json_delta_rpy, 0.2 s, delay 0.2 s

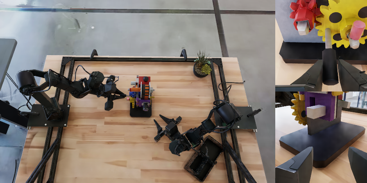R -21 -87 54, 76 64 -12, 64 -77 0, 35. L 105 104 66, 0 -87 -50, -100 0 0, 14. Camera -300 14 1030, 41 1 -91, 1 -100 0

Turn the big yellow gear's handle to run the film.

{"left": {"position": {"x": -3.8, "y": 0.1, "z": 8.4}, "grip": 0.00}}
